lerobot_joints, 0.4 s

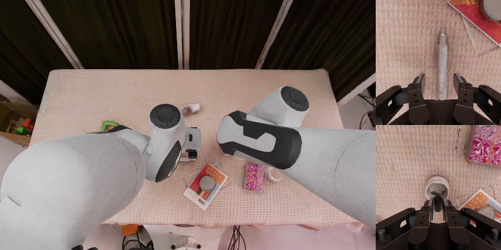R joints -8 12 18 -142 23 154 32, 471 -142 80, 0 24 -97, -100 -4 -1, 14. L joints -31 18 6 -142 -6 159 24, 432 58 34, -1 0 -100, -100 -3 1, 45. Camera 212 0 838, 39 1 -92, 4 -100 0
{"right_j1.pos": -7.9, "right_j2.pos": 12.0, "right_j3.pos": 17.6, "right_j4.pos": -141.9, "right_j5.pos": 22.6, "right_j6.pos": 153.6, "right_j7.pos": 31.6, "right_grip.pos": 16, "left_j1.pos": -30.8, "left_j2.pos": 17.5, "left_j3.pos": 5.8, "left_j4.pos": -141.9, "left_j5.pos": -5.6, "left_j6.pos": 158.9, "left_j7.pos": 23.8, "left_grip.pos": 53}

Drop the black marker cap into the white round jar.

{"right_j1.pos": -7.4, "right_j2.pos": 11.5, "right_j3.pos": 16.5, "right_j4.pos": -141.7, "right_j5.pos": 20.7, "right_j6.pos": 152.9, "right_j7.pos": 34.5, "right_grip.pos": 0, "left_j1.pos": -27.2, "left_j2.pos": 14.7, "left_j3.pos": 4.7, "left_j4.pos": -140.1, "left_j5.pos": -13.4, "left_j6.pos": 159.1, "left_j7.pos": 27.2, "left_grip.pos": 78}
